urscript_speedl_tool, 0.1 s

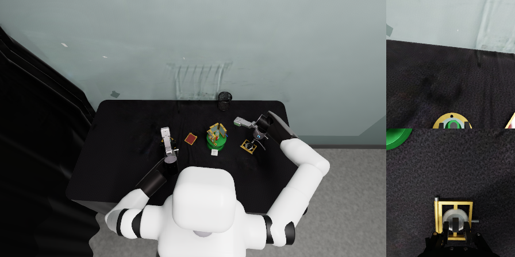R 331 1225 594, -8 100 5, 62 1 79, 23. L -151 1188 601, -18 55 82, 98 0 21, 34. Camera 1249, 0 87 50, 100 0 0

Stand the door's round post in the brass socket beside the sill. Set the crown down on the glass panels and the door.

speedl(in_tool([0.000, 0.000, 0.000, 0.00, 0.00, 0.00]), a=5) # right
rq_move(166) # right
speedl(in_tool([-0.004, 0.000, 0.025, 0.00, 0.00, 0.00]), a=5) # left
rq_move(128) # left
